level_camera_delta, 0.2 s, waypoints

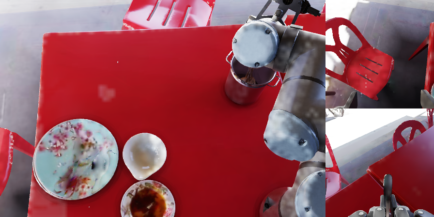R 305 615 542, 44 62 65, 82 0 -57, 10. L -547 445 191, -16 88 44, 94 -1 35, 87. Camera 875, 3 89 46, 100 -4 0

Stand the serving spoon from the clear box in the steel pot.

R496520495503500498490 L500500500500500500501
